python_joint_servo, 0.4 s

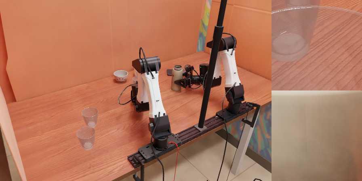R joints -7 119 23 82 -47 -10, 377 -174 70, 75 64 -15, 65 -76 -1, 66. L joints -13 124 30 76 26 10, 398 83 39, 74 -62 -27, -64 -76 -1, 73. Camera -588 741 782, 73 -45 -52, -53 -85 0
right.servo_j([-0.124, 2.081, 0.399, 1.424, -0.815, -0.171])
right.gripper.move(0.066)
left.servo_j([-0.227, 2.158, 0.518, 1.326, 0.459, 0.170])
left.gripper.move(0.073)

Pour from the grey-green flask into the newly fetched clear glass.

right.gripper.move(0.060)
left.servo_j([-0.241, 2.154, 0.515, 1.280, 0.504, 0.189])
left.gripper.move(0.066)
